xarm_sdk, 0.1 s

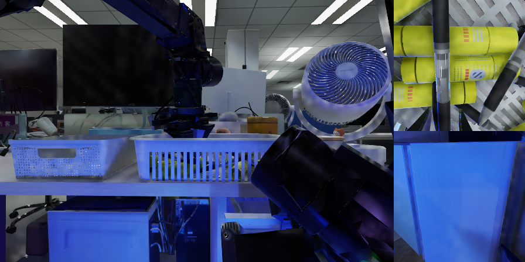R 247 -131 -85, 76 1 -66, 66 -1 75, 88. L 428 5 44, 17 -2 -99, 69 -71 13, 24. Camera -31 -9 103, 100 1 -2, 1 -100 0
right.set_servo_cartesian([246.6, -131.2, -85.2, 131.0, -0.9, 90.1])
right.set_gripper_position(850)
left.set_servo_cartesian([428.3, 5.4, 44.2, 172.6, -6.2, 44.8])
left.set_gripper_position(228)

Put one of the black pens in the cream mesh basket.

right.set_servo_cartesian([223.1, -130.6, -92.6, 136.0, -0.8, 91.6])
left.set_servo_cartesian([426.4, 4.4, 42.1, 172.7, -5.4, 44.4])
left.set_gripper_position(0)
